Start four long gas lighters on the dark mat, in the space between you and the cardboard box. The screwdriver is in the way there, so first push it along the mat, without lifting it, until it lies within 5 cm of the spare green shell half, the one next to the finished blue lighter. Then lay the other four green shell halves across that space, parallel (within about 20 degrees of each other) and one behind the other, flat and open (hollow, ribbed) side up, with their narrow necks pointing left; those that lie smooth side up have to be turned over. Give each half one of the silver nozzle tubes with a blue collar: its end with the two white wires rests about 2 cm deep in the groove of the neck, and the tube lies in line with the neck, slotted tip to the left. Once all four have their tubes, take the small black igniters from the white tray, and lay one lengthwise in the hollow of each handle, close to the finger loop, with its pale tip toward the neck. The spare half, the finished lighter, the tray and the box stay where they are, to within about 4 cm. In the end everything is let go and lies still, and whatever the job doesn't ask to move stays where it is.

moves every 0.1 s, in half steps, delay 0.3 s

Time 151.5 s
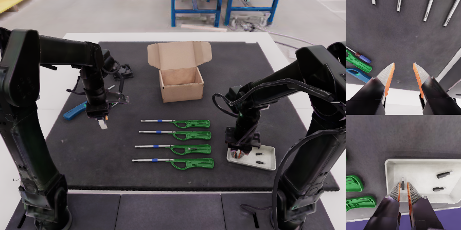C543 R552651360500600499598499478016 L441631381500600499518499402040

hold
hold
hold
hold
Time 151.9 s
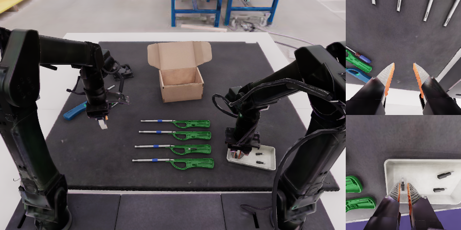C543 R552651360501600498598499478016 L441631381500600499518499402040

R498500501500500500484
R500500500500500500484
hold
hold
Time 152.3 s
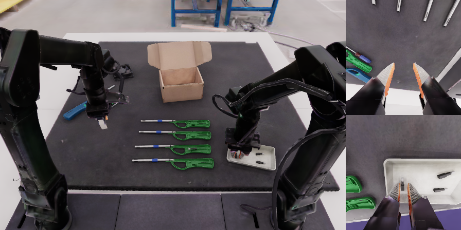C543 R552651360501600499598499478005 L441631381500600499518499402040

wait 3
R498478504
R497456505
R495438504500490500496
R491422505503478500496
R485424497503462500496
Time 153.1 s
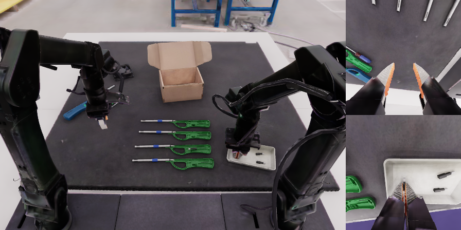C543 R552651360501600498598499478005 L441631381500600499518499402040

R483434488500450500496
R474448483497440500496
R465454482497436500496
R458460485499434498496
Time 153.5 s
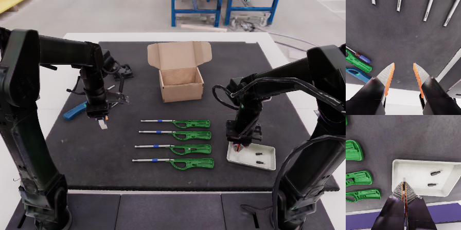C543 R551642361500600500599500487005 L441631381500600499518499402040

R454464488500434500496
R454468490501434502496
R455472492501434502496
R454476490501434502496
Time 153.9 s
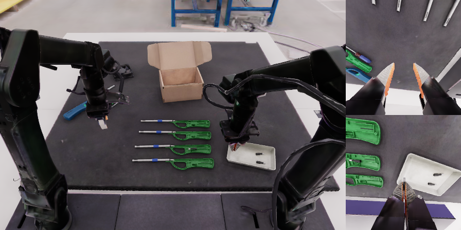C543 R545639359501600498599499516005 L441631381500600499518499402040

R453480492500434500496
R453484489500434500496
R453488489499434498496
R453492489499434498496
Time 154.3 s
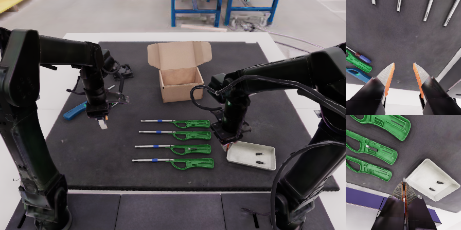C543 R539637358500600500590500544005 L441631381500600499518499402040

R453492492499434498496
R454494493500436500496
R454494493500436500496
R452498494500434500496
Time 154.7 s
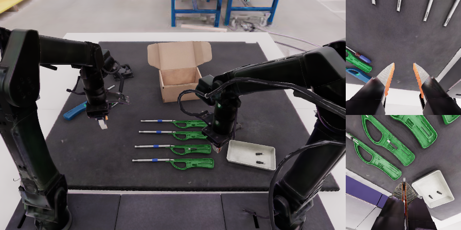C543 R532638356501600499573500568005 L441631381500600499518499402040

R449500497501434502496
R450506499501434502496
R452510500502434503496
R454516506504434505496
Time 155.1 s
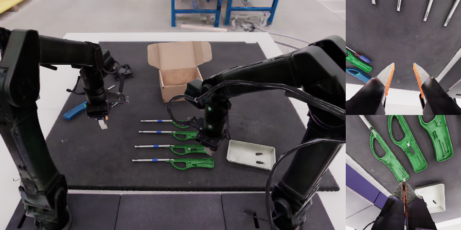C543 R526639354502600497551501586005 L441631381500600499518499402040

R458518508505438506496
R465512510507448505496
R469510509507458505496
R475510507504466505496
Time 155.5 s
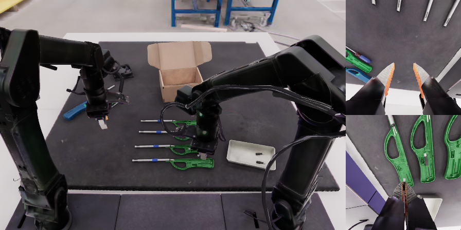C543 R522643353503600497525503597005 L441631381500600499518499402040

R478514505502470503496
R482512504501474502496
R483512501501480502496
R484514500501486502496
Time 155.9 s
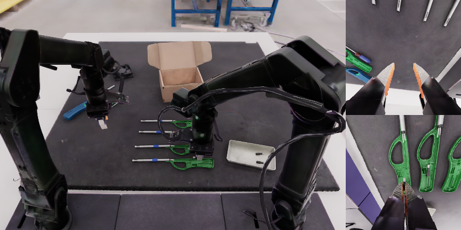C543 R520645354502600498511502599005 L441631381500600499518499402040

R484514500503488500496
R488510497503490500496
R491506495501490502496
R493504495500490500496
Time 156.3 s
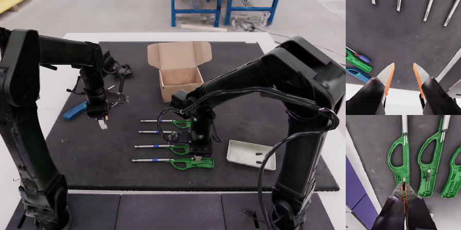C543 R518647354501600499507501600005 L441631381500600499518499402040

R495502494500490500496
R495502497500492500496
R496502495500492500496
R496502495500492500496
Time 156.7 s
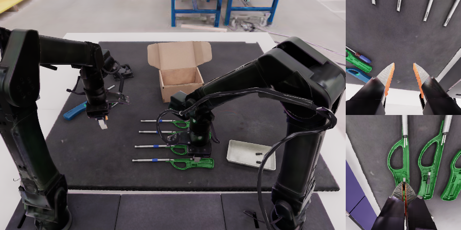C543 R518648354501600499506501600005 L441631381500600499518499402040

R496502495499494498496
R498500497
hold
hold
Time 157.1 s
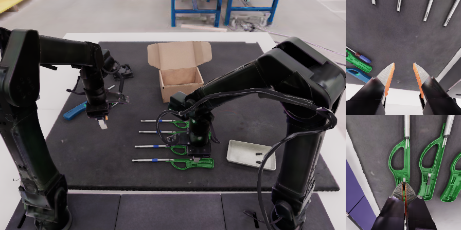C543 R517648354501600499503501600005 L441631381500600499518499402040

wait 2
R500500500
R500502500
R499504498
R499506498
R499504498500500500514
R500502500501502502508
R500502500501502502505
